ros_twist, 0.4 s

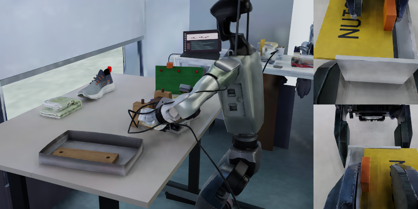R 194 74 55, 14 92 -37, 99 -15 0, 24. L 200 111 24, -14 -85 -50, -99 16 1, 56. Camera -339 1240 549, 45 -83 -33, -88 -47 0

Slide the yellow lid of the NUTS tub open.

right_twist: {linear: {x: 0.034, y: -0.005, z: 0.000}, angular: {x: 0.00, y: 0.00, z: -0.01}}
right_gripper: {position: 0.024}
left_twist: {linear: {x: 0.000, y: 0.000, z: 0.000}, angular: {x: 0.00, y: 0.00, z: 0.00}}
left_gripper: {position: 0.016}
